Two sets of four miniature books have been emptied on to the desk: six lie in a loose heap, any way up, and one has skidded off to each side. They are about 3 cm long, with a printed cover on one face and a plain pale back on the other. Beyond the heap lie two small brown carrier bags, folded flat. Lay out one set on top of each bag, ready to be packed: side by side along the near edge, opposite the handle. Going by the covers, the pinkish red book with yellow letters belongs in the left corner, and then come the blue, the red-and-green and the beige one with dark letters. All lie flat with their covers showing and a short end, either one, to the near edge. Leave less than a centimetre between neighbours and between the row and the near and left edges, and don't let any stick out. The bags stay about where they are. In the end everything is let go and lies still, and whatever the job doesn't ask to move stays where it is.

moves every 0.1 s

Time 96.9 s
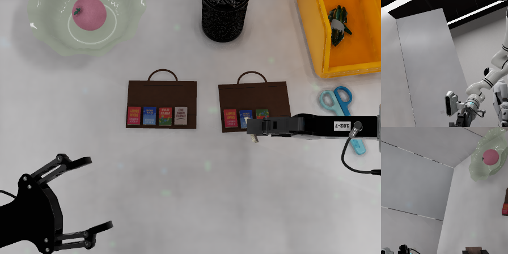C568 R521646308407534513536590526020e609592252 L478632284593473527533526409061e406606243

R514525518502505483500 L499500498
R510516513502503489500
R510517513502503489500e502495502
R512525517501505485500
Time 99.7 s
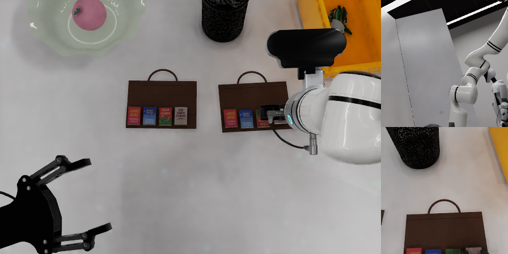C568 R540694334496592538600502505020e584588279 L478632283593473526533525409061e406606243

R499504499
R499502499
hold
hold
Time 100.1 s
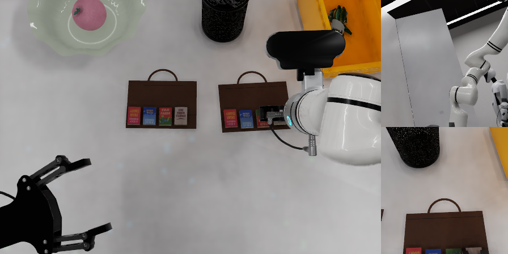C568 R540695334496592538600502505020e583589279 L478632283593473526533525409061e406606243

R499501500500500500514
R499501500500500500509
R499500500500500500505
hold
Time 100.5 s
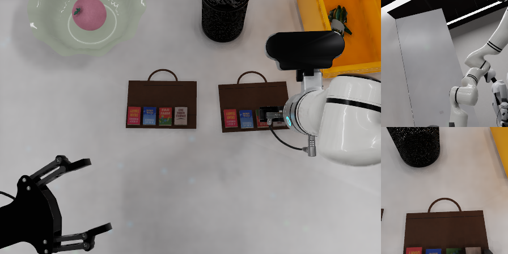C568 R540695334496592538600502505029e583589279 L478632283593473526533525409061e406606243

R500493500
R500486500
R505475496
R509469491
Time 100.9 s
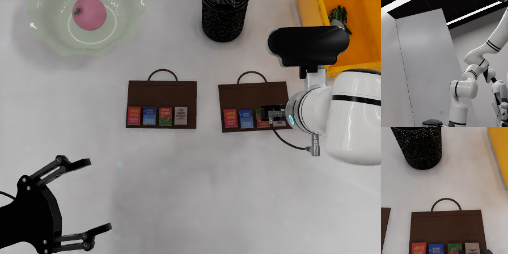C568 R539688331495592538600503506029e587585279 L478632283593473526533525409061e406606243

R516468482501500499533e529489490
R521470475501501499533e532491485
R522476473500502499522
R520479477500501499505
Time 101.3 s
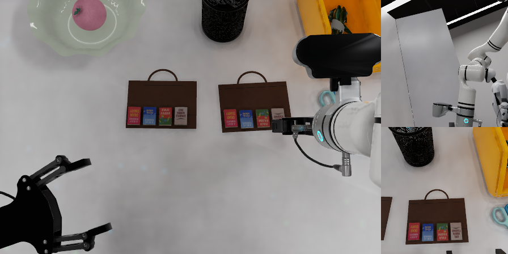C568 R545677321495592538600503505061e597581275 L478632283593473526533525409061e406606243

R512488488
R507496498
R502499502
hold
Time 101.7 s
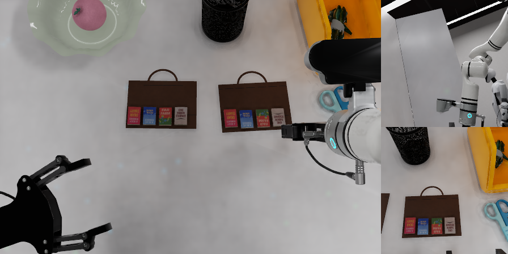C568 R547675319496592538600502505061e600579274 L478632283593473526533525409061e406606243

hold
hold
hold
hold
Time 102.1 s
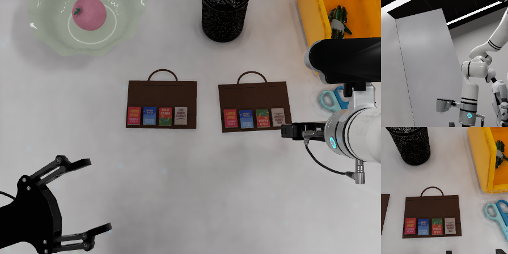C568 R547675319496592538600502505061e600579274 L478632283593473526533525409061e406606243

hold
hold
hold
hold
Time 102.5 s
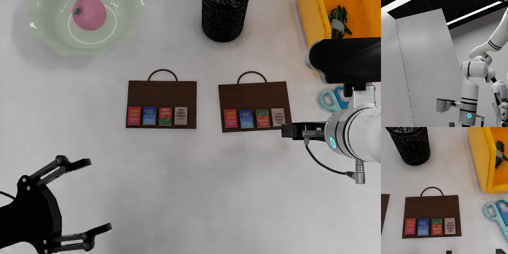C568 R547675319496592538600502505061e600579274 L478632283593473526533525409061e406606243

hold
hold
hold
hold
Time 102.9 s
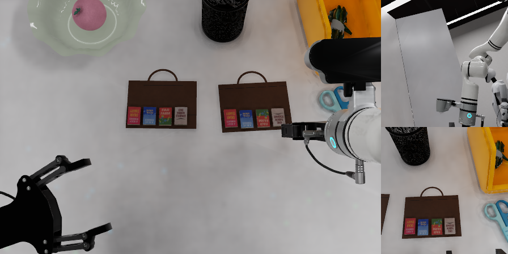C568 R547675319496592538600502505061e600579274 L478632283593473526533525409061e406606243

done
